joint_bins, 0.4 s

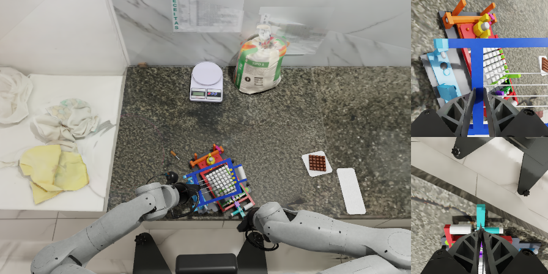R joints 22 -18 -53 -140 -67 -32 43, 286 -171 75, 29 15 -94, -49 87 -1, 2. L joints 61 -39 -41 -125 -132 15 57, 383 19 122, 39 -53 -76, 8 -80 60, 14. Camera 8 12 1236, 47 -2 -88, -2 -100 2

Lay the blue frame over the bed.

128 128 128 128 128 128 128 3 133 98 131 141 122 102 157 0
